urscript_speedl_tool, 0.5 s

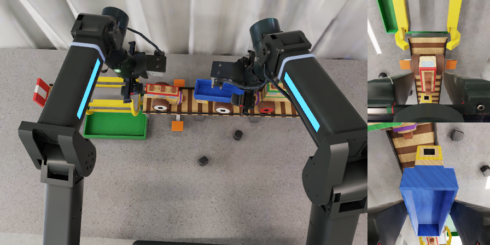R 131 666 318, -30 95 8, -19 2 -98, 52. L -118 675 349, 33 94 -1, 3 -1 100, 46. Camera 845, -1 94 33, 100 1 0

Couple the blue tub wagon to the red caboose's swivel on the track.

speedl(in_tool([0.000, 0.000, 0.000, 0.00, 0.00, 0.00]), a=5) # right
rq_move(220) # right
speedl(in_tool([0.000, -0.002, 0.030, 0.00, 0.00, 0.00]), a=5) # left
rq_move(114) # left
